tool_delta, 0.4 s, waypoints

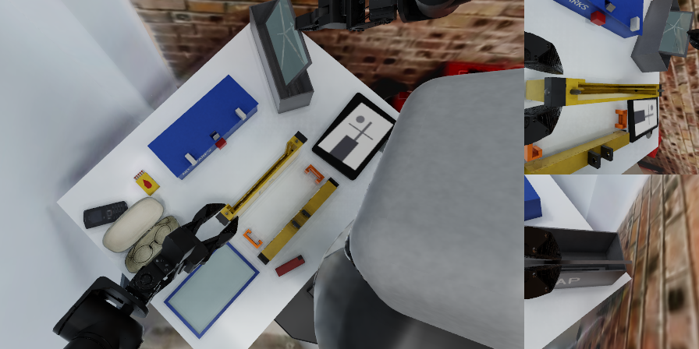R 91 718 510, -50 80 32, 86 44 25, 5. L -80 778 58, 57 56 60, 72 0 -69, 36. Camera 854, 0 98 19, 100 0 0

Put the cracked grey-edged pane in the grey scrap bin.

R495507509500500499495 L500500499500500500501
